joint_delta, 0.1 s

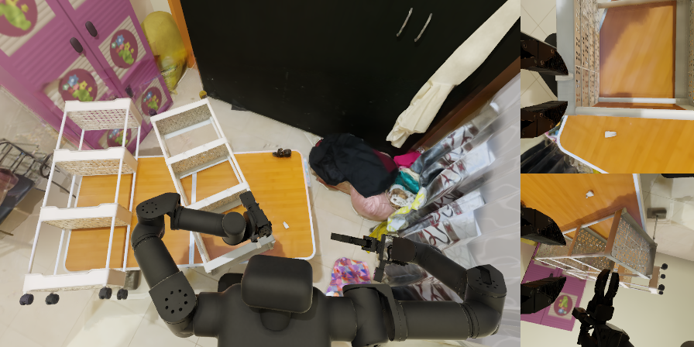R joints 14 -96 33 -106 69 -21 -54, 270 -255 291, 23 94 -26, -16 30 94, 46. L joints -74 38 -100 -132 162 -33 79, 270 34 246, -7 -6 -100, 45 -89 3, 38. Camera 46 45 1427, 39 0 -92, 3 -100 1

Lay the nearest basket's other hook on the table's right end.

R500500500500500500500501 L488511487485514496490501
